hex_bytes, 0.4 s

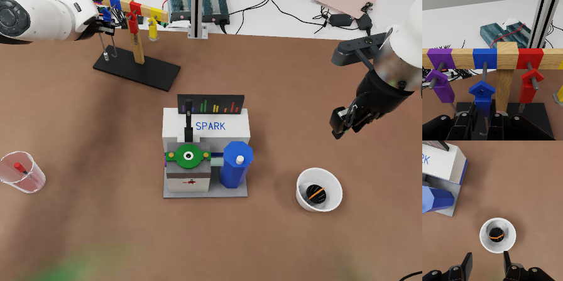R 321 523 332, 0 100 0, 93 0 36, 46. L -262 617 725, 25 61 75, 95 0 -32, 20. Camera 848, 6 87 49, 100 -7 0

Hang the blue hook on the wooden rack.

8008008008008008007B37F9801800800800800FFF
